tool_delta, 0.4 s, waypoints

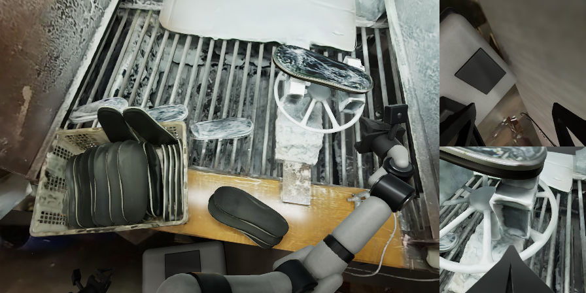R 384 619 318, -13 42 90, 99 -1 15, 0. L -477 1122 -127, 36 81 46, 39 -58 71, 74. Base. Camera 939, -2 93 37, 100 2 0

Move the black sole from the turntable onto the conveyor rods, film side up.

R480462446493507528514 L500500500500500500499 B500500497
